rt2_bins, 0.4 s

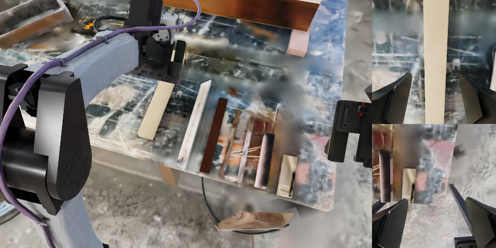R 244 -166 157, 54 -4 -84, -9 -100 -1, 85. L 470 229 72, 55 -12 -83, -23 -97 -1, 70. Camera 45 115 624, 46 7 -89, 6 -100 -4

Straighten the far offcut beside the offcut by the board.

0 128 128 128 128 128 128 3 124 129 104 130 141 128 47
